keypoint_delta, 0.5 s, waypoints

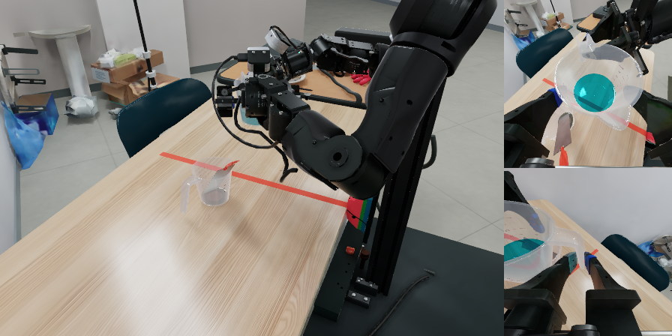R -15 330 825, -93 31 -20, -28 -25 93, 11. L 10 337 740, -4 45 89, 100 0 4, 94. Camera 565, 0 57 82, 100 0 0

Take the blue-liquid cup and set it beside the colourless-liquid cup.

R500500500497495509503501489 L499502507447501498553501502
